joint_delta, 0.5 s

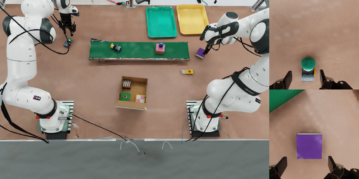R joints -26 9 17 -143 -9 153 -59, 461 -592 81, -1 -1 -100, 85 -53 0, 86. L joints -12 51 11 -74 -2 98 18, 619 505 70, -42 15 -89, -35 -94 0, 61. Camera -224 -12 1124, 33 -2 -95, -1 -100 1

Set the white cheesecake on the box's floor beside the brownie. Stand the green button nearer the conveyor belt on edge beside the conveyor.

R514583473514439563550500 L491485497423518571526501
